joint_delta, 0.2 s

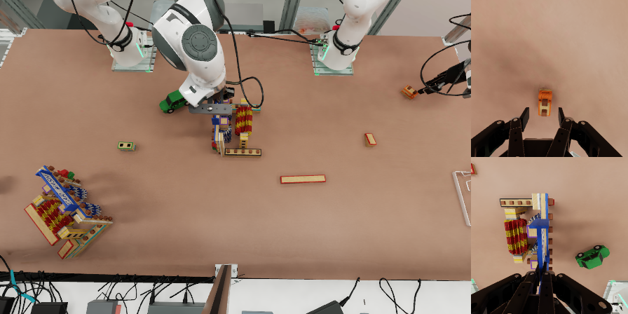R joints 29 24 20 -92 3 104 47, 397 -47 261, -26 0 -97, -1 -100 0, 7. L joints 38 12 21 -139 1 133 12, 202 883 80, -21 -18 -96, 69 -72 -1, 57. Camera 839 24 935, -32 0 -95, -1 100 0

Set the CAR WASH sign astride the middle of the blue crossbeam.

R500500500500500500500494 L504515495501494524522501
